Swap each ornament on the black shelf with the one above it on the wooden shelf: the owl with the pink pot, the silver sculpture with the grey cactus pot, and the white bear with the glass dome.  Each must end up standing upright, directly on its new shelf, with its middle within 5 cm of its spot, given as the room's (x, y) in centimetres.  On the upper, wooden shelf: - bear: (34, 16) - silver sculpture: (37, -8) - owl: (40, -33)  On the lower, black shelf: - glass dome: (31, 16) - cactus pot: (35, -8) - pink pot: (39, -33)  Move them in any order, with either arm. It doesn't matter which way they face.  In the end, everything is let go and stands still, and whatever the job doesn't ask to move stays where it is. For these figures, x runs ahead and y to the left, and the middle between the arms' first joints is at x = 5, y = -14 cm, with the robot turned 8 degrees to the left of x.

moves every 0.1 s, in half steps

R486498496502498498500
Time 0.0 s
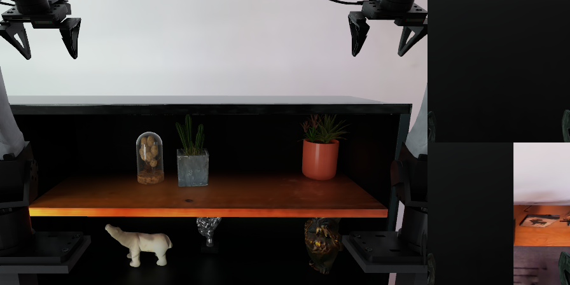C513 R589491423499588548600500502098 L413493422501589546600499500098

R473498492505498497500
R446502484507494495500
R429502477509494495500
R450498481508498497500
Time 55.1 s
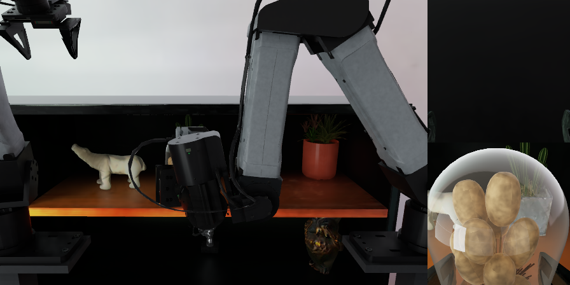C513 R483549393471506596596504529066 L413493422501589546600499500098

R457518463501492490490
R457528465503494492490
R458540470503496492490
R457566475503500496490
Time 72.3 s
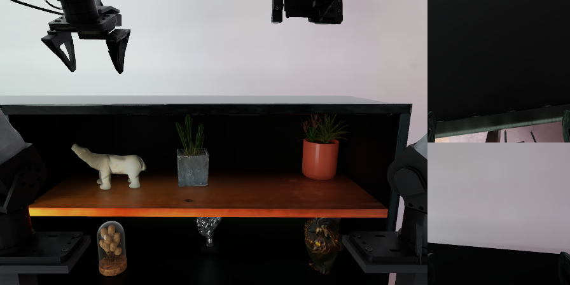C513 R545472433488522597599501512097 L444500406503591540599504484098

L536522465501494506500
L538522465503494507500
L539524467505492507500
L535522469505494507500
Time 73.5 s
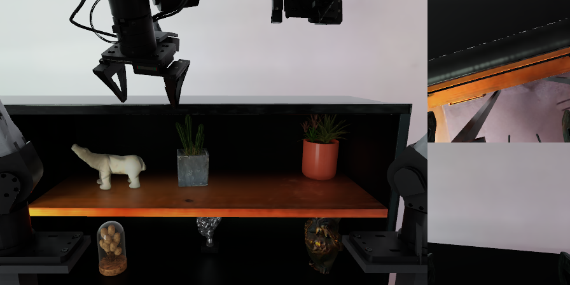C513 R545472433488522597599501512097 L472514387504589545596509474098

L552546491524492500500
L556550502527494498500
L557552510529494496500
L556552514529496494500
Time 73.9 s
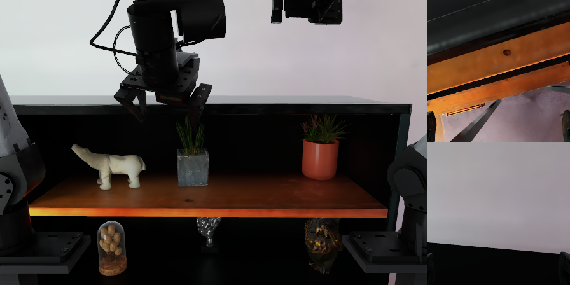C513 R545472433488522597599501512097 L482525384504585553596512474098

L558554515529498494500
L560556515531500493500
L560554515531500493500
L560556515533502493500
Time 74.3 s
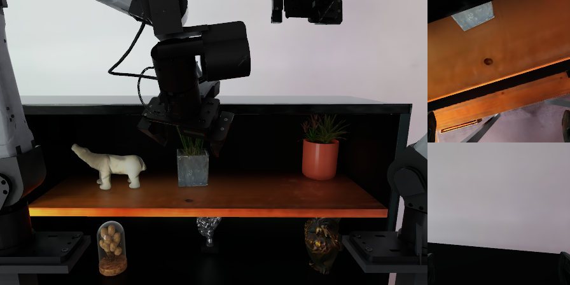C513 R545472433488522597599501512097 L490534384506579560596513473098

L560556515534502491500
L558554515533504493500
L558556515532504491500
L559556513532506491500
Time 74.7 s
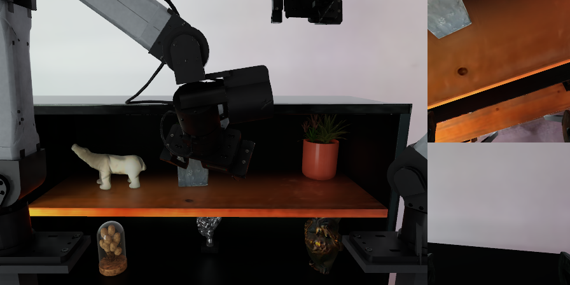C513 R545472433488522597599501512097 L501546384511571570595513471098

L557556512532506491500
L557556510534506491500
L557556510534506491500
L553556510532506491500
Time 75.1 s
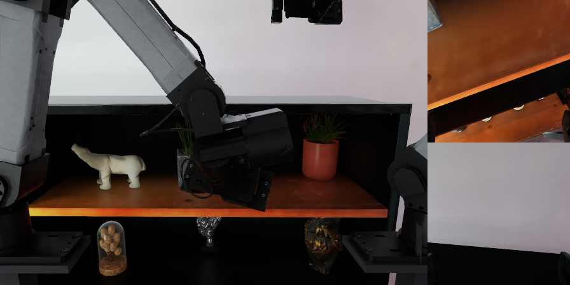C513 R545472433488522597599501512098 L510558384517562576594512469098

L555554508532506489500
L558552507530506486500
L556550506530506486500
L556550506528504486500
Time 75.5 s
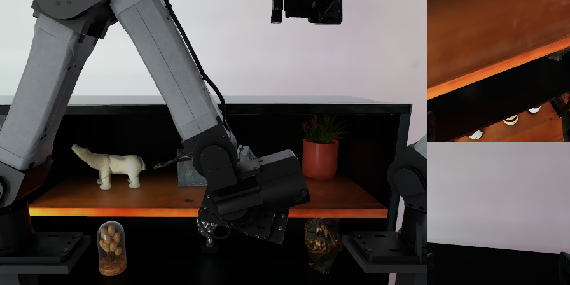C513 R545472433488522597599501512098 L518570384523553581593511466098

L558548507529504484500
L556540506525504483500
L556540514525502483500
L555542524525500483500
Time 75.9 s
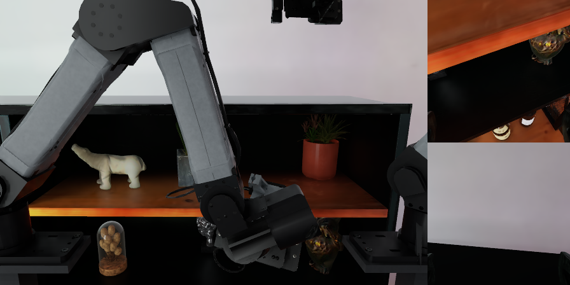C513 R545472433488522597599501512098 L526580384529545585593508463098

L549538525522498485500
L544542529520500487500
L545542537518500487500
L543536537518500487500
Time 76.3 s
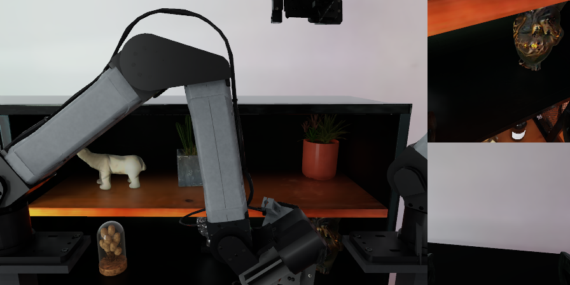C513 R545472433488522597599501512098 L534589387534537586592505461098

L543542537518504488500
L547544535518506488500
L546542533516506488500
L549544538518508488500
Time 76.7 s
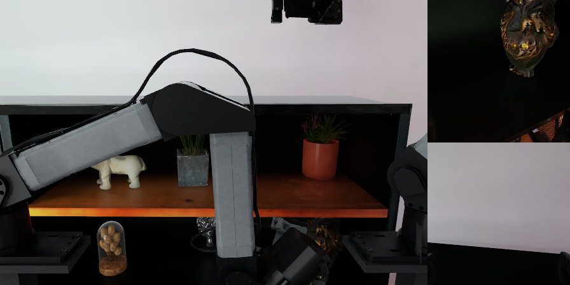C513 R545472433488522597599501512098 L541598392538529588591503459098

L551546538520512489500
L547542535518512490500
L543540539519514493500
L541530540519514493500
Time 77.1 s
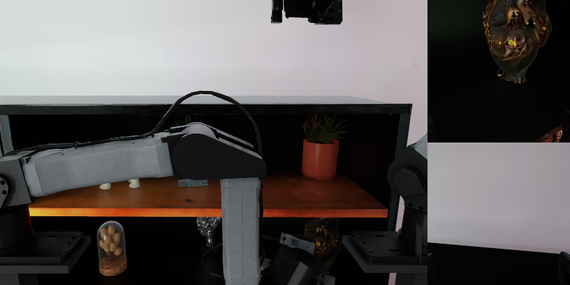C513 R545472433488522597599501512098 L549606398545520587589501454098

L543524539517514492500
L526518528515510496500
L519514525512510498500
L515512522510510498500
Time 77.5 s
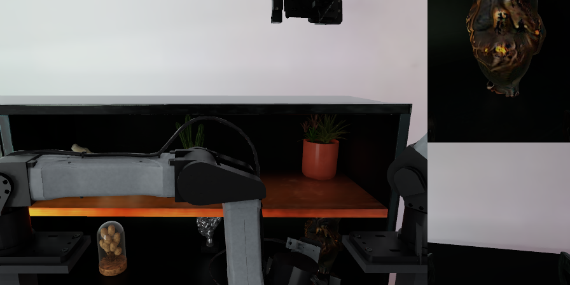C513 R545472433488522597599501512098 L555608403549513586587501450098

L511514524510508498500
L507516523508506499500
L503516519508506499500
L501514510506506501500
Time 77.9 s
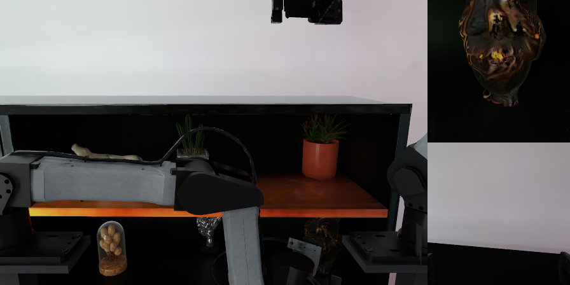C513 R545472433488522597599501512098 L557609406552509585585501448098

L501510508504504499500
L502506510504504499500
L504504513505504497500
L502504512
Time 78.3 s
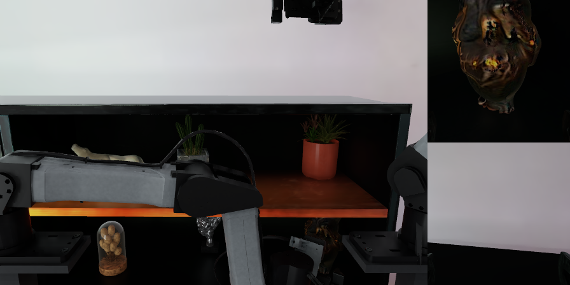C513 R545472433488522597599501512098 L559608408553507584584501446098

L497510510
L493512505
L492514503
L490516502
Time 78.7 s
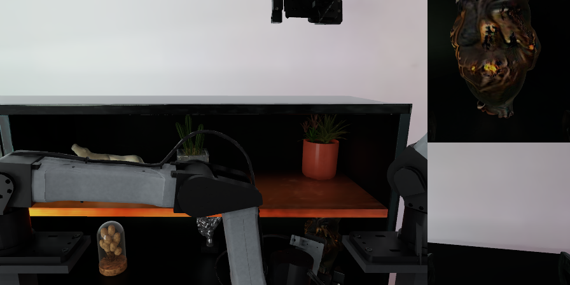C513 R545472433488522597599501512098 L559608408554506584584501446098

L490516502
L490516502
L490514502
L490514502
L492514503
L493508503
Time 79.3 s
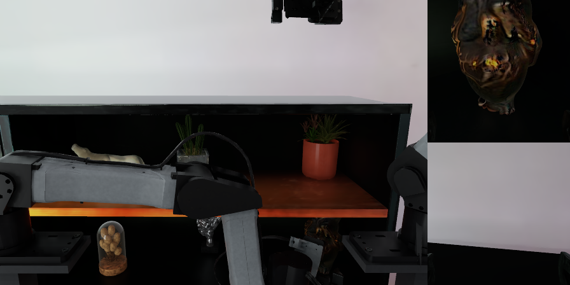C513 R545472433488522597599501512098 L559609408554507584584501446098

L493508503
L493506503
L495506503
L495506503
L495506503
L493508503
L493508503
L493506503
L495506503
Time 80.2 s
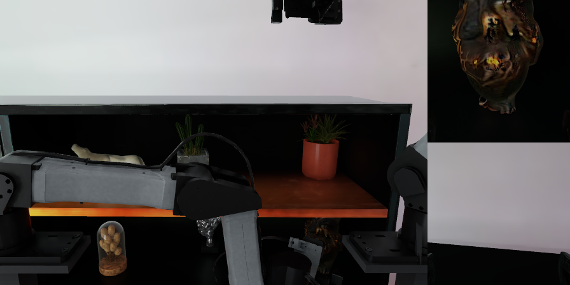C513 R545472433488522597599501512098 L559609408554506584584501446098

L495504503
L497504504
L495504503
L496504501
L496504501
L496504501
L502510512502500502500
L509516522
L519514537
L525516548503500505500
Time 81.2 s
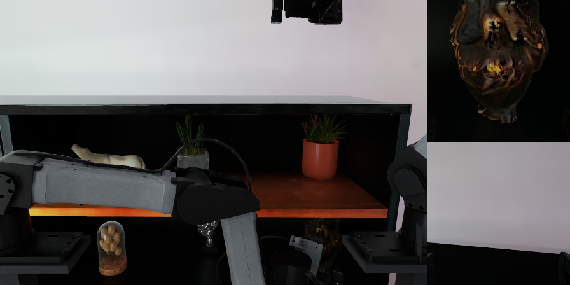C513 R545472433488522597599501513098 L561609412554504584584500446098

L529514553503500507500
L533516551503502508500
L529522547501504510500
L529524539498506512500
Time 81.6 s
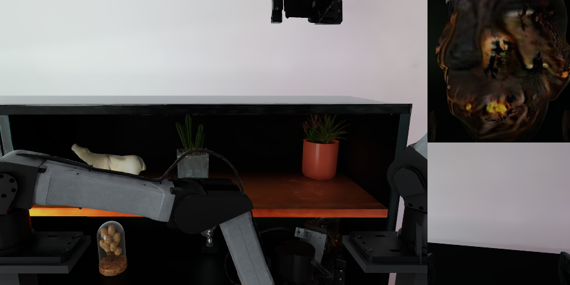C513 R545472433488522597599501513098 L566608422553501585585499447098

L522526528498506512500
L517524521498506512500
L516522516499506510500
L514522514497506510500
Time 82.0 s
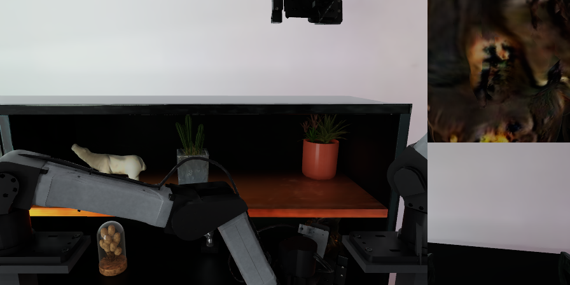C513 R545472433488522597599501513098 L569609426555502584584501445098

L510518514497504508500
L510516514497504508500
L510514512497504506500
L507514507497504506500
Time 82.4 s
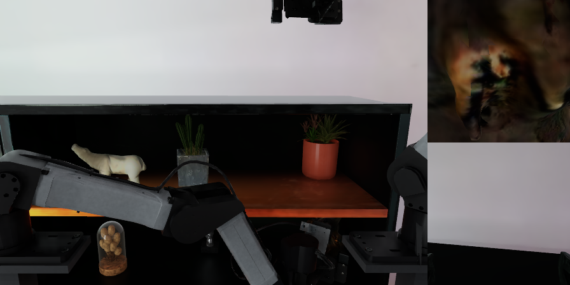C513 R545472433488522597599501513098 L571610428556503583583501444098

L504516503497504506500
L500516500
L500514500497502504460
L498512500499500504460
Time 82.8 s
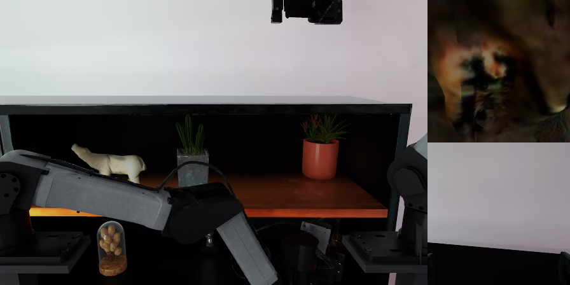C513 R545472433488522597599501513098 L571610428557504582582502443079

L498512502499500504460
L498512502499500504460
L498512502499500504460
L496512501497500504460
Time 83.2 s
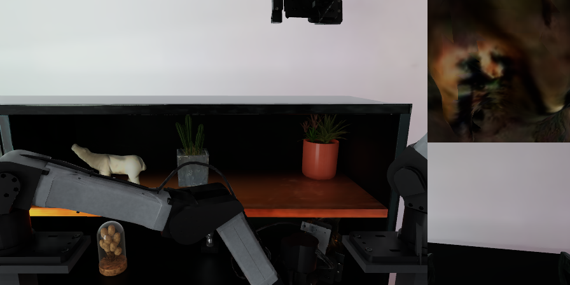C513 R545472433488522597599501513098 L571610428557503582582502443077

L498506502500500502490
L498502502500500500490
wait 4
L503462490501498490490
L509420481505496482490
L511394453506490475490
L518366436507486465490
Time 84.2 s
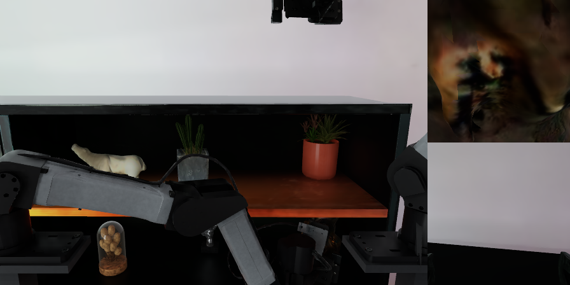C513 R545472433488522597599501513098 L568610426555504583583503445077

L525368441508488463490
L522374433508488463490
L512378435505486464490
L510378459505486464490
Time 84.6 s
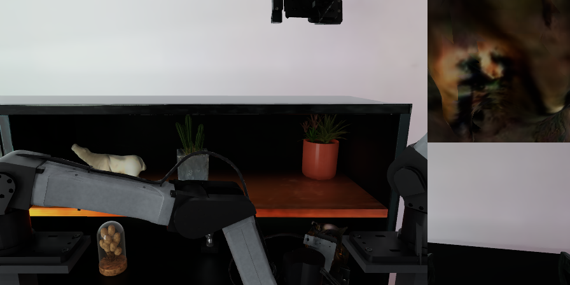C513 R545472433488522597599501513098 L568610414554504584584503446077

L502380458503484464490
L500386447501484464490
L504384456501486464490
L502388448502486462490
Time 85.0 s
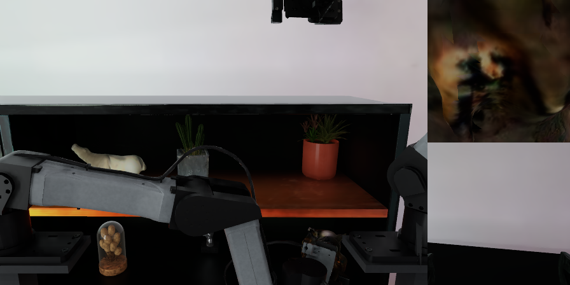C513 R545472433488522597599501513098 L563610407549504587587505451077

L495394441500484462490
L498394457500486462490
L493396452500482462490
L488402446497482463490
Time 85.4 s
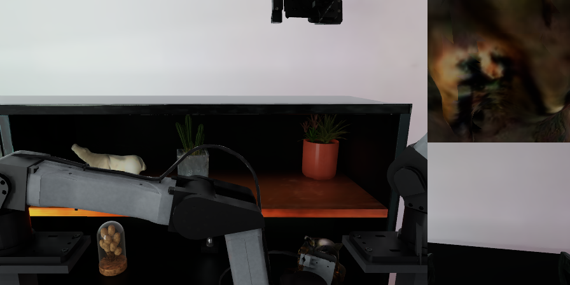C513 R545472433488522597599501513098 L558610398546504589588505454077

L494402459497482465490
L487406452497482465490
L482410447497480465490
L486410459497482465490
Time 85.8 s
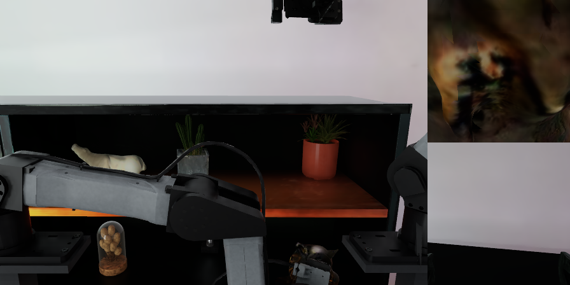C513 R545472433488522597599501513098 L551609390540503592591506460077

L480414459495484465490
L474414458493484467490
L465390462493488469490
L464368468491490468490
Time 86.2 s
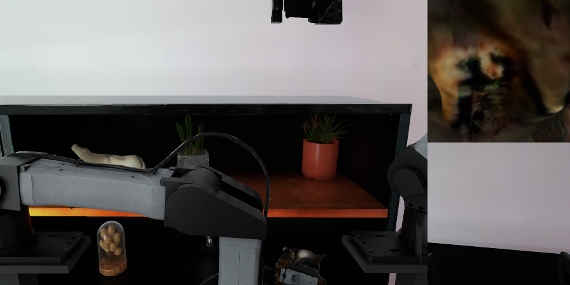C513 R545472433488522597599501513098 L542607384537505593592508463077

L473338476491494466490
L496358485493494463490
L500354488493496465490
L493356491496496471490
